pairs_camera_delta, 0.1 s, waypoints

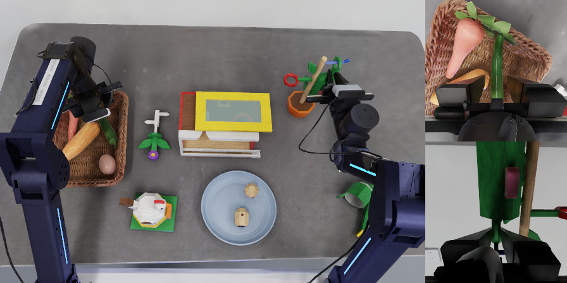R 315 -179 856, -7 -91 41, -100 5 -6, 13. L -318 -84 896, -6 38 92, 86 -45 24, 33. Camera 865, 4 -43 -90

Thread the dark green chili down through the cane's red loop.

R: position x=+0 y=+0 z=-1 rotation rx=+0.0 ry=-0.2 rz=-0.2 grip=-13 | L: position x=-1 y=+9 z=+18 rotation rx=-0.5 ry=+0.2 rz=+0.2 grip=+1
